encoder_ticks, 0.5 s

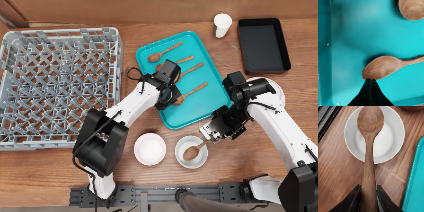R joints 14 86 64 -79 -23 -112, 189 -136 131, -23 33 -92, 83 55 -1, 15. L joints -33 111 77 -39 7 -63, 347 8 55, 17 -26 -95, 47 -82 31, 0. Camera 24 36 891, 34 2 -94, -2 -100 -3
2210,3024,2776,1144,1788,779,15,1676,3315,2924,1605,2124,1329,0

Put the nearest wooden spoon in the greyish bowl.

2204,3061,2689,1268,1784,786,0,1676,3315,2924,1605,2124,1329,0
